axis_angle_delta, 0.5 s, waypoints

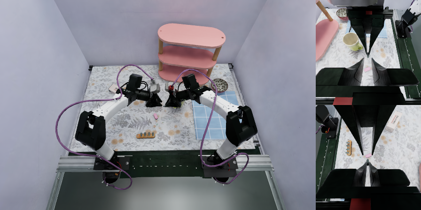R 299 -13 156, -1 89 -46, 100 -1 -4, 6. L 301 22 176, 1 -93 -37, -100 -2 4, 24. Camera -177 29 949, 51 1 -86, 0 -100 -1

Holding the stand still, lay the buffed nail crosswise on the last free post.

right position: 0.0 0.0 0.0; gripper: 0.2
left position: 0.1 -0.6 -0.2; rotation: -0.42 -0.83 -0.38 1.4; gripper: 2.4
